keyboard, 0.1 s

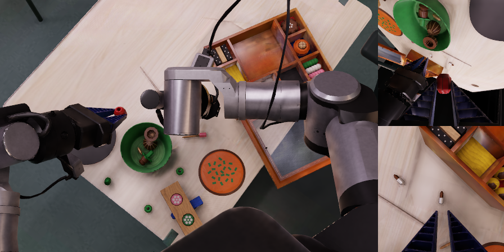R 20 1064 352, 12 93 36, 94 0 -33, 19. L -155 976 296, 57 72 39, -78 34 53, 26. Camera 1105, 0 96 27, 100 0 0

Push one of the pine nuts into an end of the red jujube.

R> f5 w3 e1 x1 L> x26
